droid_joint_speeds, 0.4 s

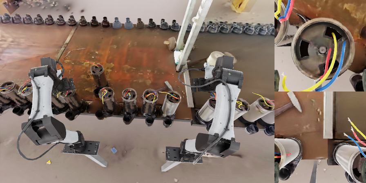R joints -13 78 99 -84 -6 -12, 278 -356 304, 47 0 -88, 1 -100 1, 98. L joints 20 77 84 -79 -3 -6, 253 413 231, 28 16 -95, 46 -89 -1, 98. Camera -182 -42 903, 56 4 -82, 7 -100 0

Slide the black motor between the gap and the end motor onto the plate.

[0.00, 0.00, 0.00, 0.00, 0.00, 0.00, 0.00, -0.01, 0.04, -0.32, 0.31, 0.01, -0.01, 0.00]
